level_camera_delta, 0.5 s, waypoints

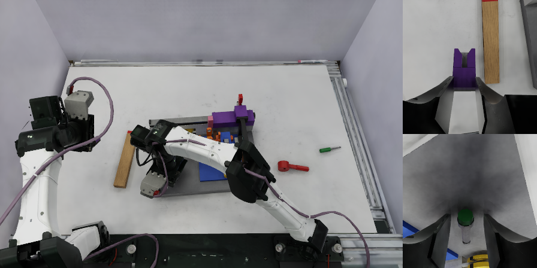R -96 910 420, -2 100 -5, -92 0 40, 42. L -332 752 434, 9 77 64, 99 1 -16, 28. Camera 954, 0 86 52, 100 0 0

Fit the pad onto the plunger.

R502495498499501500500 L500500500500500500472
